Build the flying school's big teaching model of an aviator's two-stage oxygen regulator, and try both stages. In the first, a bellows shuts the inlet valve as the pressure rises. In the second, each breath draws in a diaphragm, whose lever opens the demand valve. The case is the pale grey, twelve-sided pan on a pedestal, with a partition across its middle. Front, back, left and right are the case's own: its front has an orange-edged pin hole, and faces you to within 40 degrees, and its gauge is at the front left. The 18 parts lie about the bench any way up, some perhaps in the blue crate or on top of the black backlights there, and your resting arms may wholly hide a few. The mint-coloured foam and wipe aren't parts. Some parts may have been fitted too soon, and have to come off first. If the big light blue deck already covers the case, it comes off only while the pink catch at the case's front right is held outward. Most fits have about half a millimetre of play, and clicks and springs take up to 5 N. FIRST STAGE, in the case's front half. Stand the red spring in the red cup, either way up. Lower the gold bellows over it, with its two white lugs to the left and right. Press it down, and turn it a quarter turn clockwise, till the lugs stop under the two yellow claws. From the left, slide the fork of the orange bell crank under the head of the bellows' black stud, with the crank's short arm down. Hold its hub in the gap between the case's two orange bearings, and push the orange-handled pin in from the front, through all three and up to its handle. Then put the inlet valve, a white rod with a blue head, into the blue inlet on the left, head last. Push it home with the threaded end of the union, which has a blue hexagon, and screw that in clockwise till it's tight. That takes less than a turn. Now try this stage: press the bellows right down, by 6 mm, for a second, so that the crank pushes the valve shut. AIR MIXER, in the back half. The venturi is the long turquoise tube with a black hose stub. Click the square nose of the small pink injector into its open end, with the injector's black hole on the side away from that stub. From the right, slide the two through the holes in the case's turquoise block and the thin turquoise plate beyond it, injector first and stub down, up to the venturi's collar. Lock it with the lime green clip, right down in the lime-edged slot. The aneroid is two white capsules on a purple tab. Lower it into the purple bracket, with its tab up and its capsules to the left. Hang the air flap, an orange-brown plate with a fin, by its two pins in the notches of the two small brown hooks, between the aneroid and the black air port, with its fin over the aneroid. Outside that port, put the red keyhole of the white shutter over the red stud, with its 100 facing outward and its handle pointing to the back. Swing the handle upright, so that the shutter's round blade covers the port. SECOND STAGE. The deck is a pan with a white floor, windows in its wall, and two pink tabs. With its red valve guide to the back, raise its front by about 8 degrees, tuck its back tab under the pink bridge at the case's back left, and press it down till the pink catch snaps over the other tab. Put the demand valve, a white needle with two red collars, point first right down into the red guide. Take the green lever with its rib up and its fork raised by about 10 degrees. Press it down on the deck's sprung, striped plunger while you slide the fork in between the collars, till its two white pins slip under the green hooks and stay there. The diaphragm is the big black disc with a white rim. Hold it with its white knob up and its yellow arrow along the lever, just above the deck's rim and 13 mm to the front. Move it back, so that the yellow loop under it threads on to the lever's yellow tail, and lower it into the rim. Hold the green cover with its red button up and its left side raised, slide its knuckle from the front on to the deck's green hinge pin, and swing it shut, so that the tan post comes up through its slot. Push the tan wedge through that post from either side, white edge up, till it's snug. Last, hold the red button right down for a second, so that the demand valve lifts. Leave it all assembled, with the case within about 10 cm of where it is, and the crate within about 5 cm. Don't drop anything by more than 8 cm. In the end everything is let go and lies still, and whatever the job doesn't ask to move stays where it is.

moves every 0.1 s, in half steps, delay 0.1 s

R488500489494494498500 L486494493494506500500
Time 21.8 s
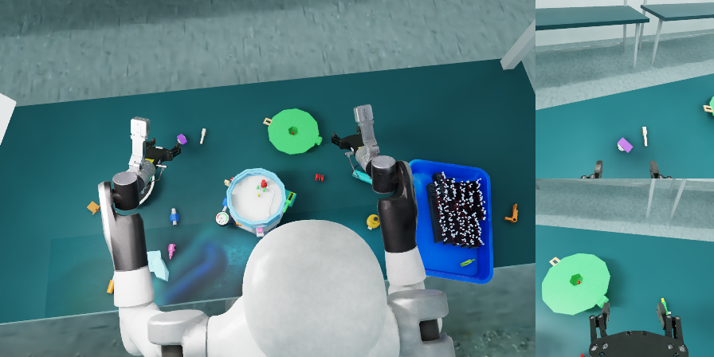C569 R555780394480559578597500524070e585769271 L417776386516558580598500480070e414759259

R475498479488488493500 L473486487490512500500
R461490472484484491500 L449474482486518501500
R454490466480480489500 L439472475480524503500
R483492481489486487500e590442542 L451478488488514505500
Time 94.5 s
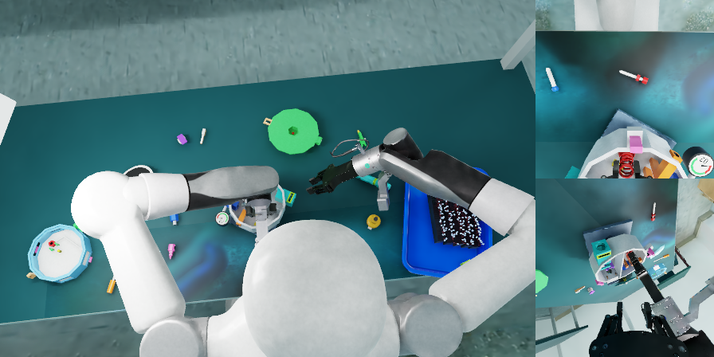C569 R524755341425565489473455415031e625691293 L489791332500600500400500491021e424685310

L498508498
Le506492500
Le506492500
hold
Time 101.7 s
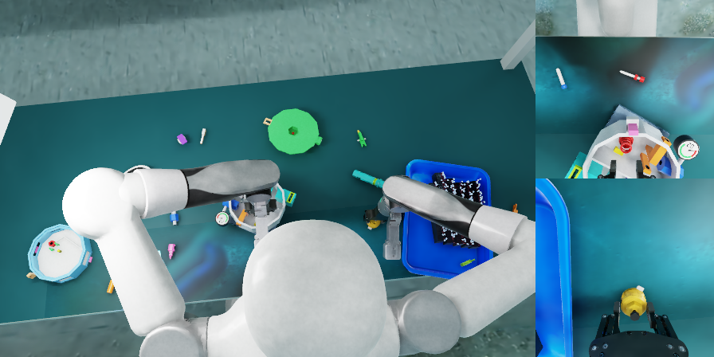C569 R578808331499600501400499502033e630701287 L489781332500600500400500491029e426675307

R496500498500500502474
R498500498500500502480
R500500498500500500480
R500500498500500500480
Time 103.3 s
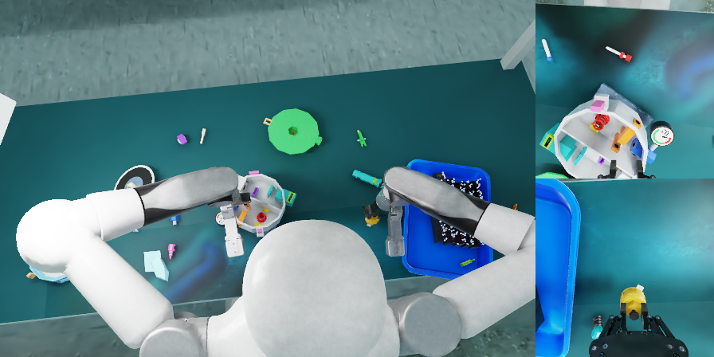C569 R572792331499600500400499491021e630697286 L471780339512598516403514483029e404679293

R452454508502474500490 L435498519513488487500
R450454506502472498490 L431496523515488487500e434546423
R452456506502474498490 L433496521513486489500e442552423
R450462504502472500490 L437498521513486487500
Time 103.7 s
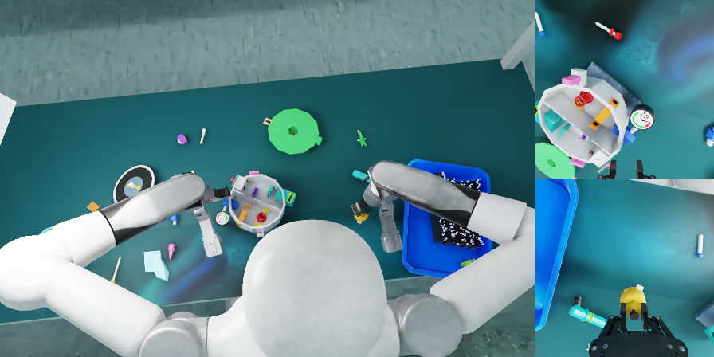C569 R562783331499600500404499472021e626693292 L458780343519595527406525477029e392685279

R446464507502470500490 L435498523515488487500
R452470506502474500490e462460534 L439500519513488489500
R448472508502472498490e456458538 L447498516510490490500
R442472507502466496490 L451498516508490492500
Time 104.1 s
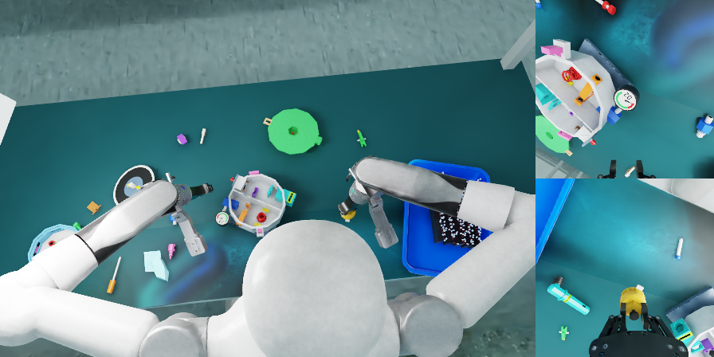C569 R551777331498600500411498454021e620688299 L447779348525589537410536474029e385691266

R456482506502476500490 L465500510506492496500e489522469
R456488506502476500490 L484500503e495518484
R440488503500468498490e448482538 L496502500
R456492502500478498490e459482526
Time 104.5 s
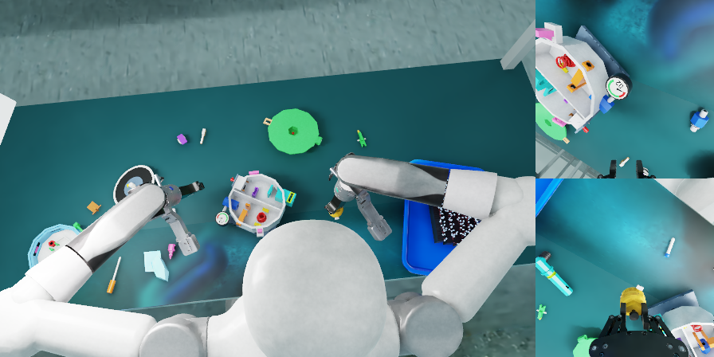C569 R541774331499600500423499437022e612684305 L442779349526587541412539472029e383694261

R456496504502476500490
R442496505502466500490
R426498501500462500490
R426500501500462498490
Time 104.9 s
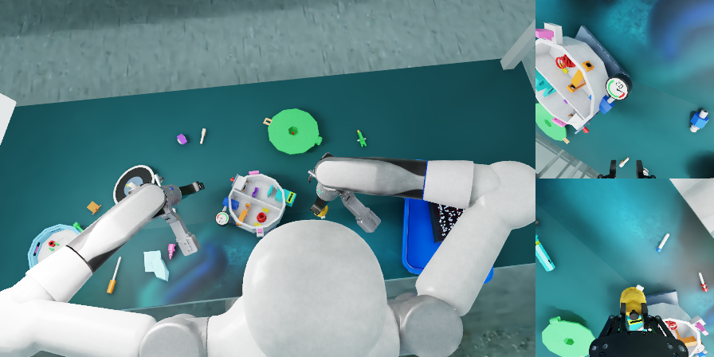C569 R530773332499600500438500421022e602683312 L442779349526587541412539472029e383694261

R426502499500462498490e428504535
R424500498500462500490e415460522
R426498501500462500490
R432496509504462496490
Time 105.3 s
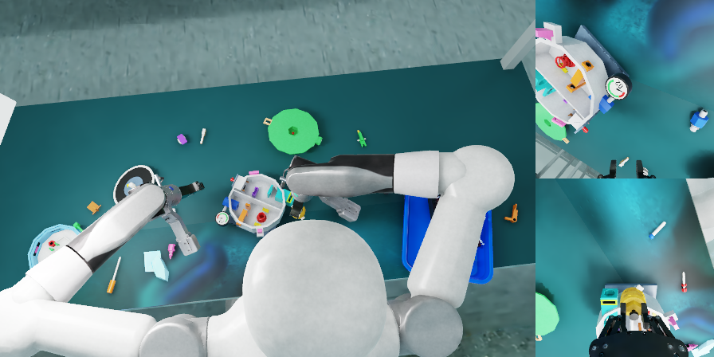C569 R516773331498600498460498409022e589682318 L442779349526587541412539472029e383694261

R432498507502462496490e408460502
R432498505502462498490e414474500
R430498507502462498490
R432500503500464498490
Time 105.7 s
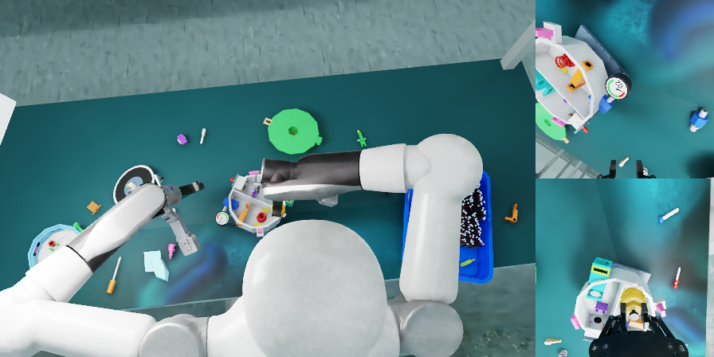C569 R500773332500600499491499400022e570675319 L441779349526587541412539472029e383694261

R454502498500480500490e441474487
R474518501502490500490e451472484
R485526511504490498490
R486530505502490498490
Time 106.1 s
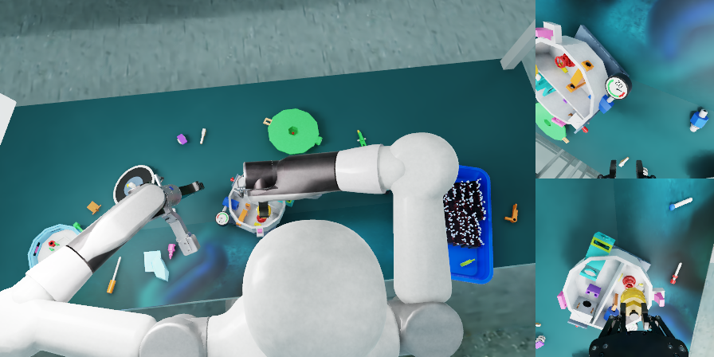C569 R491775331500600499506499400022e559673318 L441779349526587541412539472029e383694261

R490522502500494498490
R494520500e480500497
R498518504e484498497
R502516506
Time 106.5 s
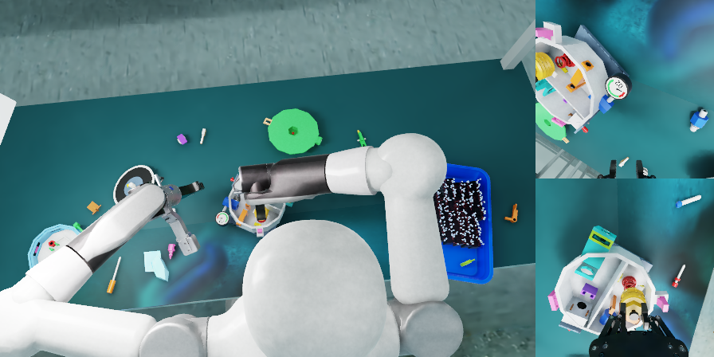C569 R489780331500600498510498400022e555674318 L441779349526587541412539472029e383694261

R500514506
R500516502
R500514502
R500512502
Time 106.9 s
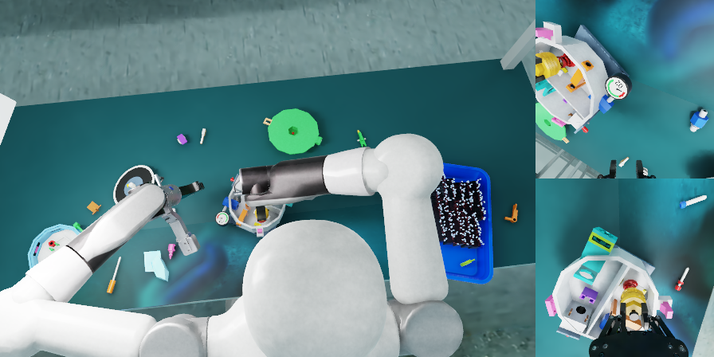C569 R489783331501600499510499400022e554675318 L441779349526587541412539472029e383694261

R498508502
R498504504
R500500504
hold
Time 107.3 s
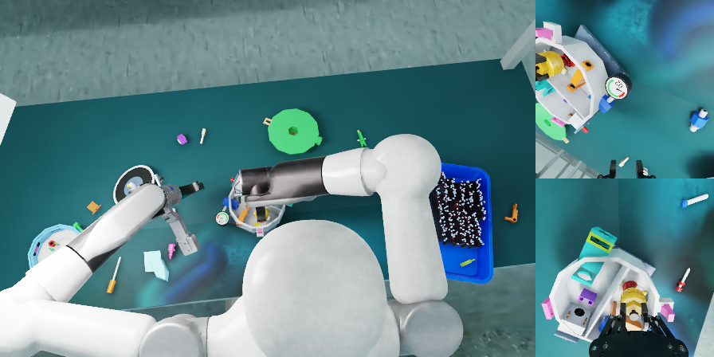C569 R489784331501600499510499400022e554676318 L441779349526587541412539472029e383694261

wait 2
R500506502
R498512502502500502490
R498512500
R500512496
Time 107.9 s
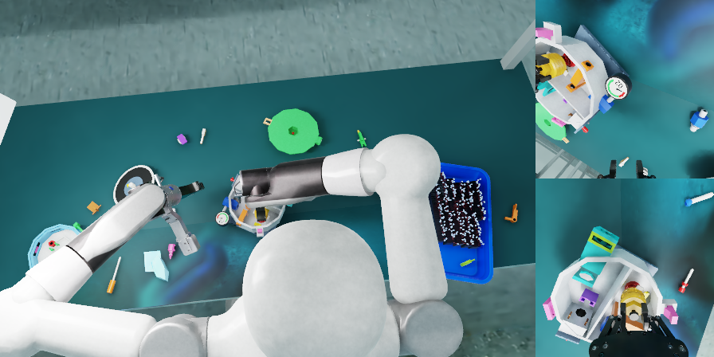C569 R489786332500600500510500400022e553677319 L441779349526587541412539472029e383694261

R500514498
R500514498
R500514500
R500514500
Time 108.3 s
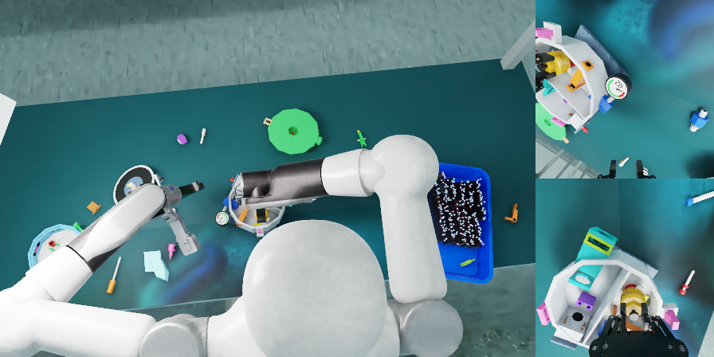C569 R489788332500600500510500400022e553679319 L441779349526587541412539472029e383694261

R500514500
R500514500
R500514500
R500512500
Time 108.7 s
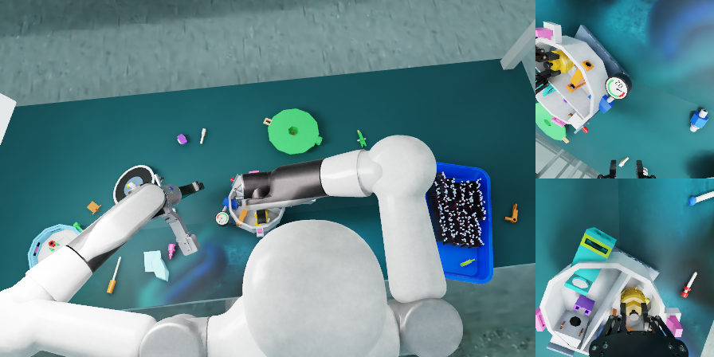C569 R489791332500600500510500400022e553680320 L441779349526587542412539472029e383694261

R498510502
R500512502
R500508500e506512504
Re506510504
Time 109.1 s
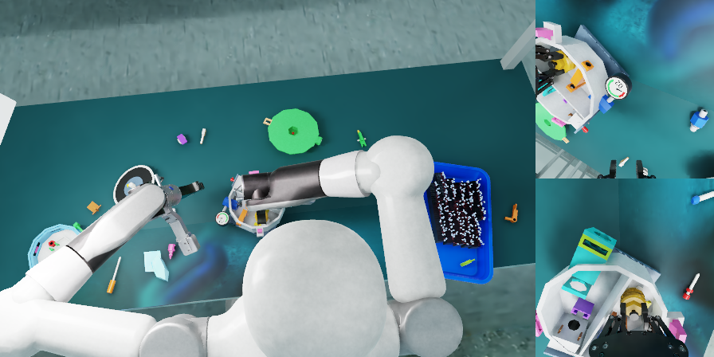C569 R489793332500600500510500400022e553682320 L441779349526587542412539472029e383694261

hold
hold
hold
R500500500498510502490
R500500500500520502490
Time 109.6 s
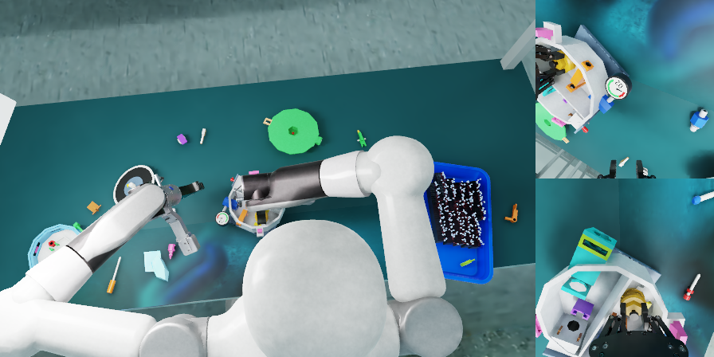C569 R489793332500600500508500400022e553683321 L441779349526587542412539472029e383694261

R500502500500528500490
R500502498500530500490
R500500500500532500490e500498500
R500500500498536500490e494488496
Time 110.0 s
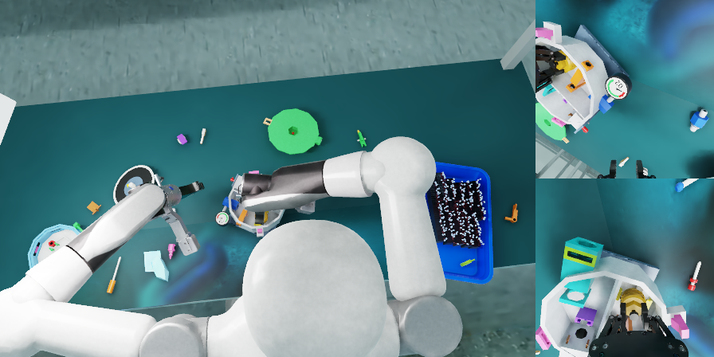C569 R489793332499600500487500401022e555686322 L441779349526587542412539472029e383694261

R500500500500536500490
R500500500500536500490
R500500500500536500490
R500500500502538500490
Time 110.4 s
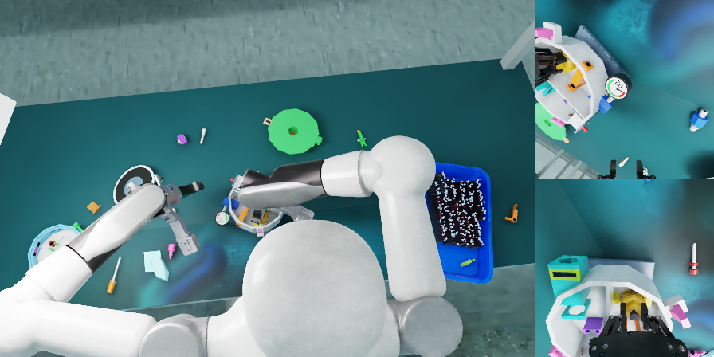C569 R489793332499600499459499409022e554684321 L441779349526587542412539472029e383694261

R500500500502538500490
R500500500500536498490e512516507
R500500500500536498490e520526511
R498502498500538502490
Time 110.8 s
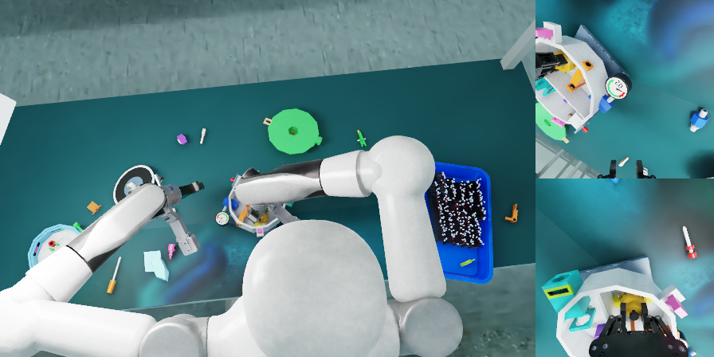C569 R489793332500600500435500424022e554683321 L441779349526587542412539472029e383694261

R500500498500538502490
R500500500500538500490e516518507
R500500500500538500490e520528509
R498502498498538502490
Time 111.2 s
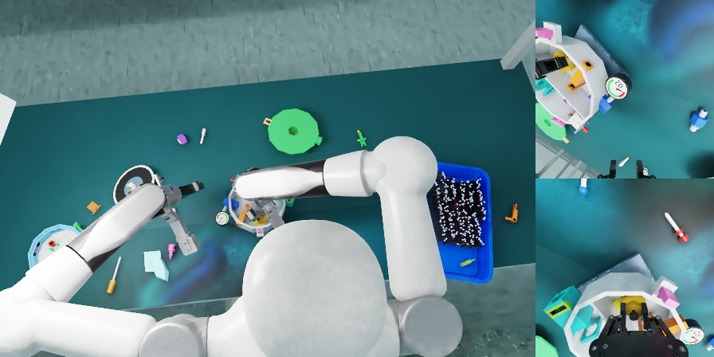C569 R489793332500600501416500446022e556686322 L441779349526587542412539472029e383694261

R500500498500534502490
R500500500500530500490
R500500500500526500490e514522507
R500502500500524500490e516526507
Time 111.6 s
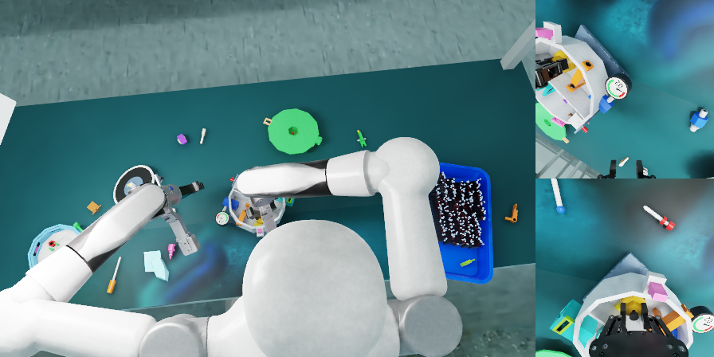C569 R489793332499600501405500468022e558688323 L441779349526587542412539472029e383694261

R498502498500522502490
R500500498500520500490
R500500500500516500490
R500500500500514500490
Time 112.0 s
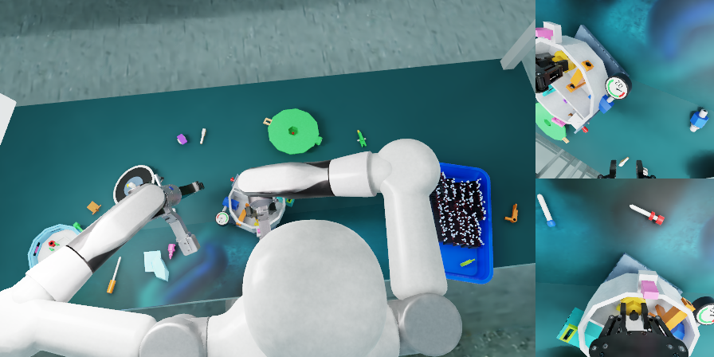C569 R489793332499600501402500483022e560691323 L441779349526587542412539472029e383694261

R500500500500512500490
R500500500500512502490
R500500500500510502490
R498500500500508500490
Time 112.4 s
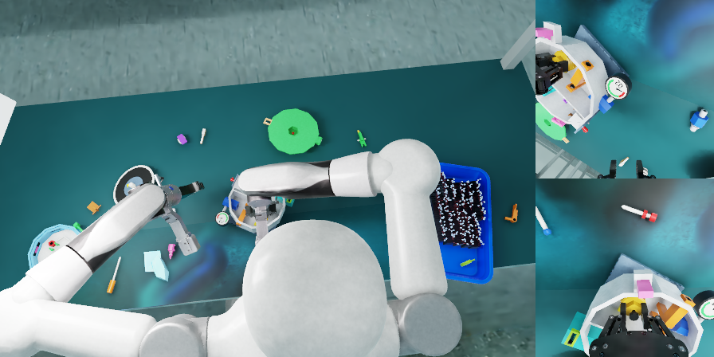C569 R489793332499600501400499492022e560691323 L441779349526587542412539472029e383694261

R500500500500500500490
R500500500500500500490
hold
hold
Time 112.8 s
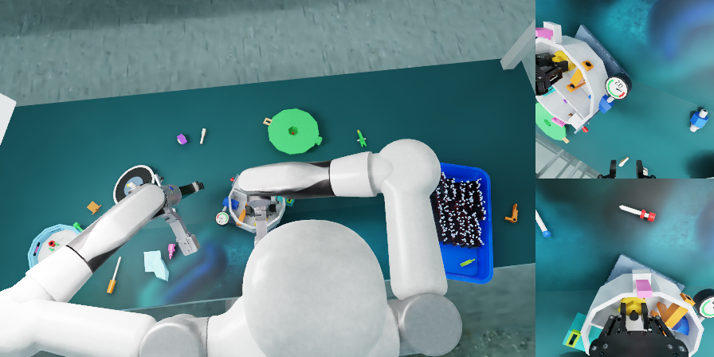C569 R489793332499600501400499495022e560691323 L441779349526587542412539472029e383694261

R500500500500500500514
R500500500500500500510
R500500500500500500507
hold
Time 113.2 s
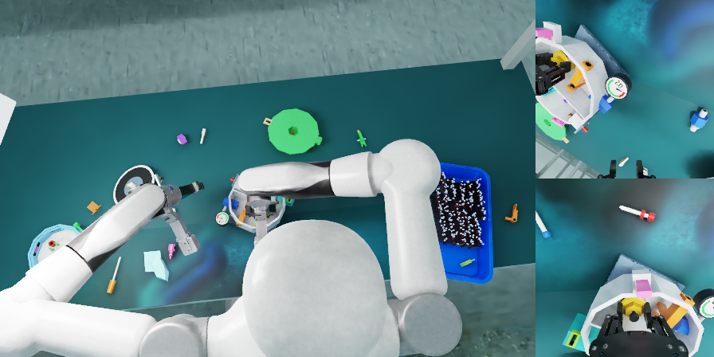C569 R489793332499600501400499495031e560691323 L441779349526587542412539472029e383694261

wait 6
R500478500
R500458500
R504436502
R512426501
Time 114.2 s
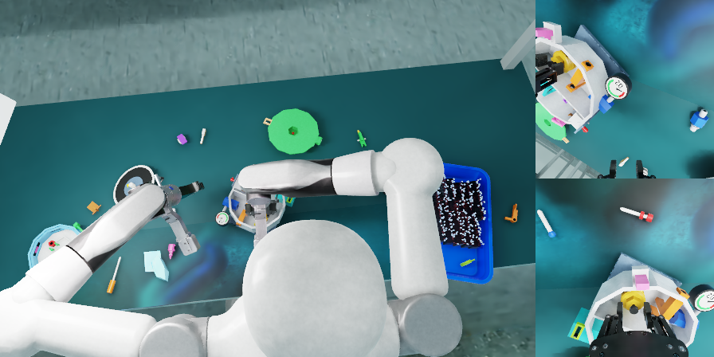C569 R490788331500600501400500495031e562689323 L441779349526587542412539472029e383694261

R538454504504502500500
R562486505e551460488
R576500504502504500500e557462487
R552496504
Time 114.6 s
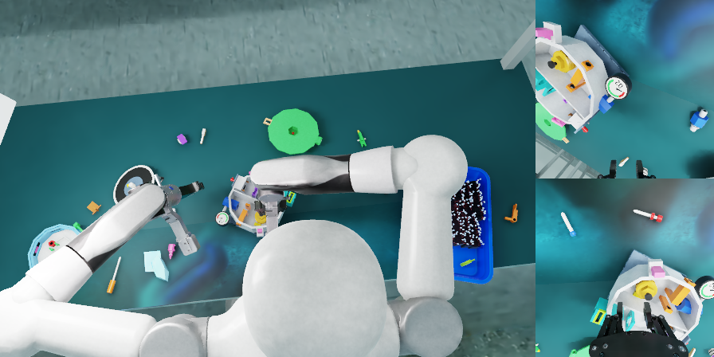C569 R498781331499600502400499496031e570682321 L441779349526587542412539472029e383694261

R550500504504504498500
R562504503
R574506501502504500500
R550504500e537480486
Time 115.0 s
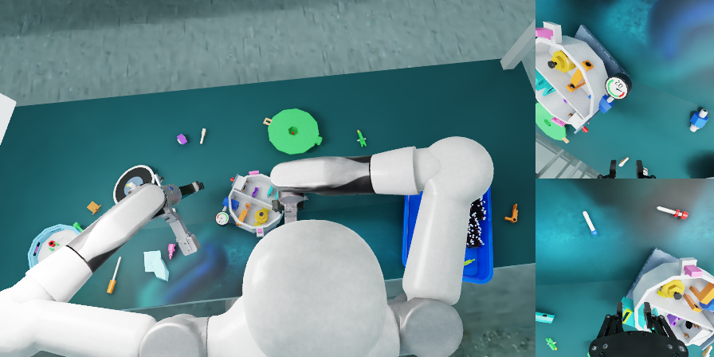C569 R510781332500600504400500498031e579678319 L441779349526587542412539472029e383694261

R552502500502504500500e535480484
R566502503504502498500
R574506501504504498500
R548504500
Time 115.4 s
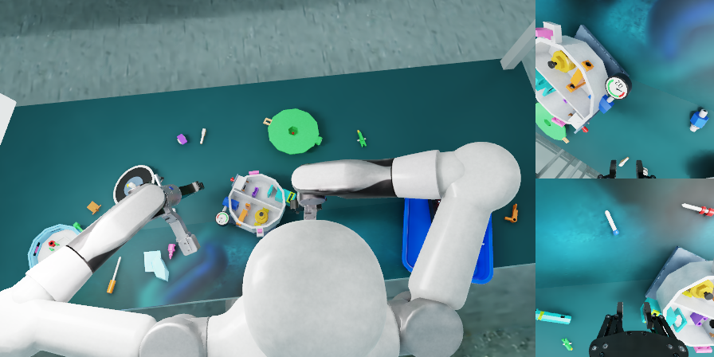C569 R522782332500600506400500500031e589676315 L441779349526587542412539472029e383694261

R548502500502504500500
R564504501
R574506499502504500500e576520467
R548502500e557524477
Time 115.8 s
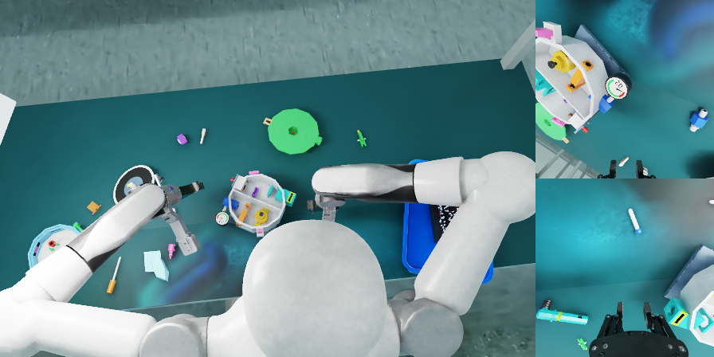C569 R535783333501600508400501502031e599676311 L441779349526587542412539472029e383694261

R546504494
R560504499502502500500
R572506499502506500500
R548504498e554530466
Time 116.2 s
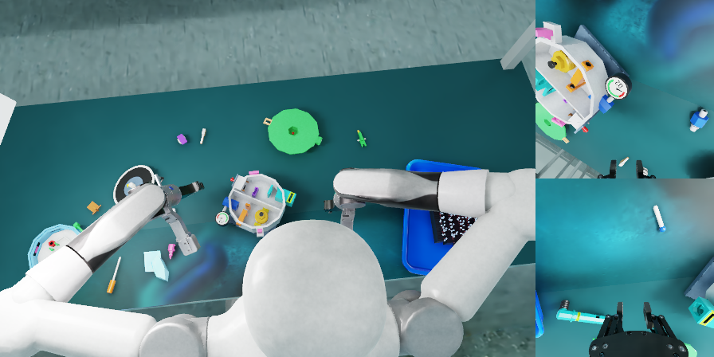C569 R546784333501600509400501504031e611679305 L441779349526587542412539472029e383694261

R548504498502504500500e554538460
R560506497
R570506495502504500500
R548504498
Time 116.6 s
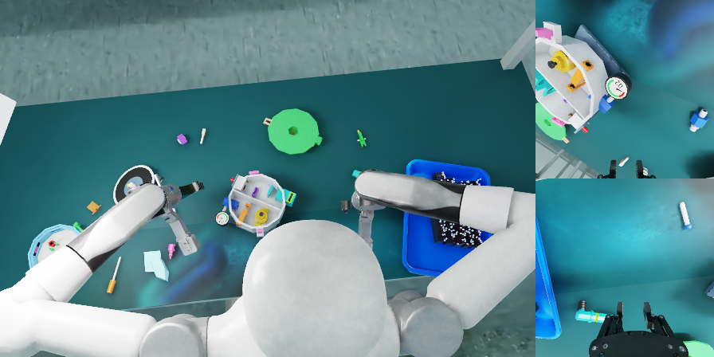C569 R558785333502599511400501506031e622685296 L441779349526587542412539472029e383694261

R546504498502504500500e540538452
R562504501502504500500e549548436
R570510495500506502500
R546506498
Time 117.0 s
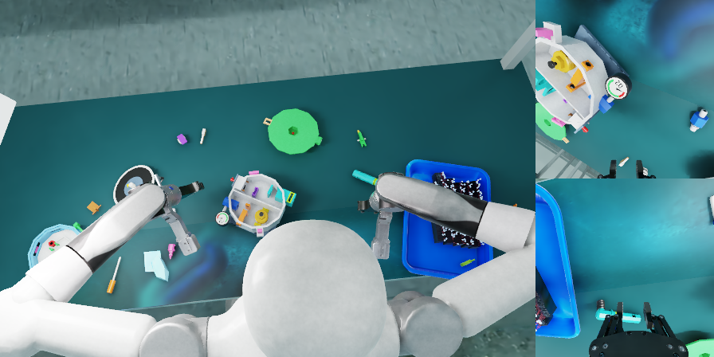C569 R570786333502599513400501508031e630692285 L441779349526587542412539472029e383694261

R548504498502504502500
R564504501504504500500
R572506499502508500500
R548504502
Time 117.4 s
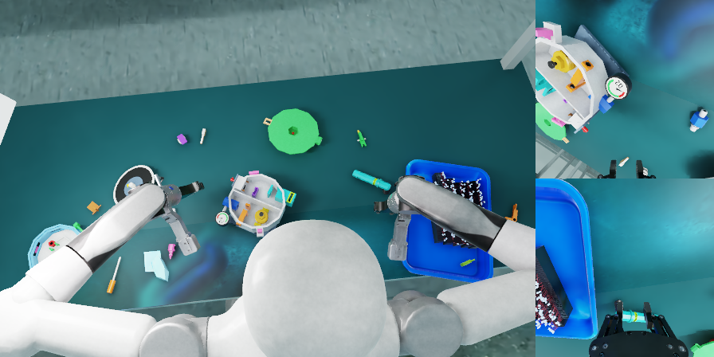C569 R582787332503599514401501510031e636697273 L441779349526587542412539472029e383694261

R550504502502504500500
R564504501504502500500e513530441
R572506499504506500500
R550508496
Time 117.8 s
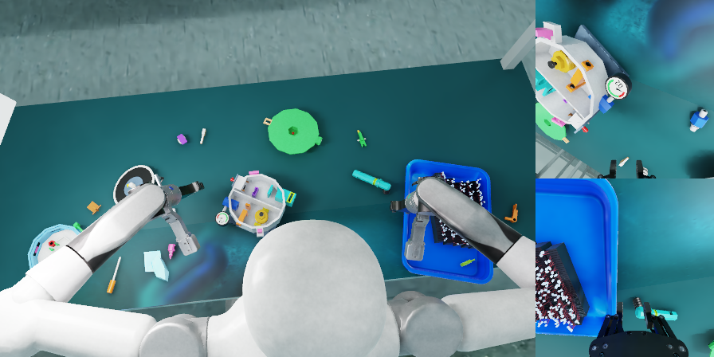C569 R594788333503599516401501512031e638702263 L441779349526587542412539472029e383694261

R548506498500504502500
R562504501502504500500
R574504503504506500500
R548502502
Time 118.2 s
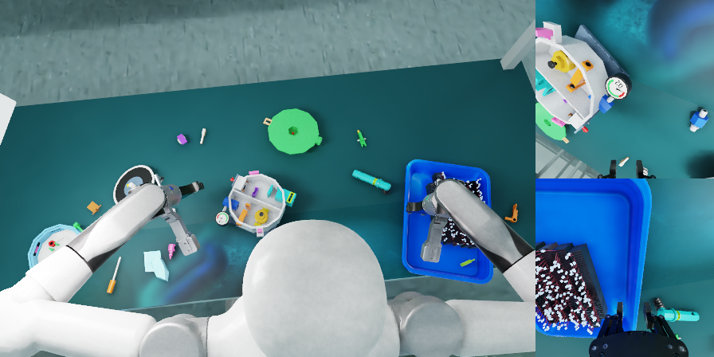C569 R606790333504598517401501514031e639706255 L441779349526587542412539472029e383694261

R550502502502506500500
R564504503
R574504501504506500500e499496472
R550502502504504500500e499490482
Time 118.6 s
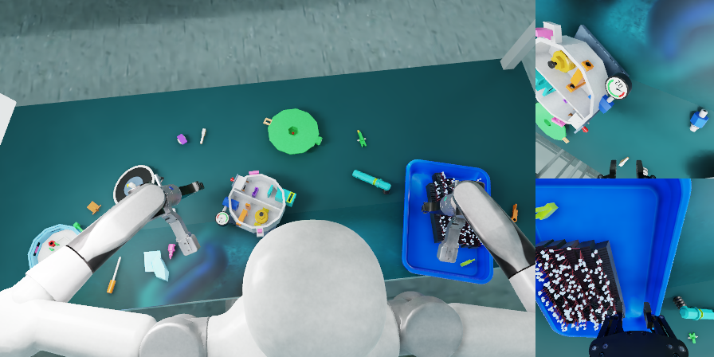C569 R618790333504598519401501517031e639708249 L441779349526587542412539472029e383694261

R552510492500504498500
R564508497
R574506497502506500500
R550502500
